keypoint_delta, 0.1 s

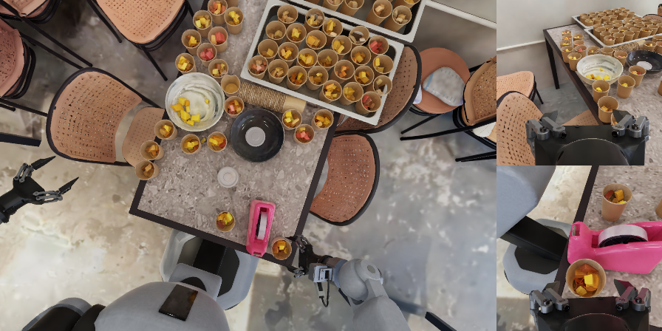R 129 958 -246, -52 86 4, 6 0 100, 88. L -522 790 32, 53 59 61, 75 1 -66, 90. Camera 1053, 0 100 5, 100 0 0

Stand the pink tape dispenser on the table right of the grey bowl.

R498492507516507490499503499
